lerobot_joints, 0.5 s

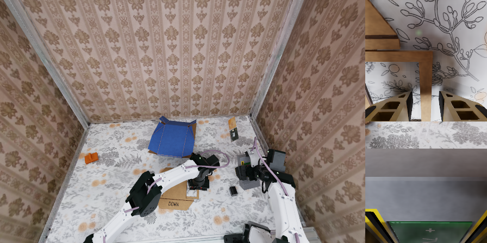R joints -22 59 42 -38 -21 -26, 268 -355 157, 62 12 -77, 17 -99 -1, 82. L joints -60 148 130 -71 1 -51, 247 -126 13, -2 -2 -100, -14 -99 3, 29. Camera -89 -35 896, 67 -4 -74, -7 -100 -1
{"right_j1.pos": -22.3, "right_j2.pos": 59.0, "right_j3.pos": 42.5, "right_j4.pos": -38.3, "right_j5.pos": -20.6, "right_j6.pos": -25.5, "right_grip.pos": 87, "left_j1.pos": -59.8, "left_j2.pos": 147.8, "left_j3.pos": 129.7, "left_j4.pos": -71.0, "left_j5.pos": 1.4, "left_j6.pos": -51.4, "left_grip.pos": 31}

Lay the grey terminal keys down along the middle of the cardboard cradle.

{"right_j1.pos": -22.3, "right_j2.pos": 59.0, "right_j3.pos": 42.5, "right_j4.pos": -38.3, "right_j5.pos": -20.6, "right_j6.pos": -25.5, "right_grip.pos": 43, "left_j1.pos": -59.8, "left_j2.pos": 148.0, "left_j3.pos": 129.5, "left_j4.pos": -70.4, "left_j5.pos": 0.8, "left_j6.pos": -51.4, "left_grip.pos": 31}
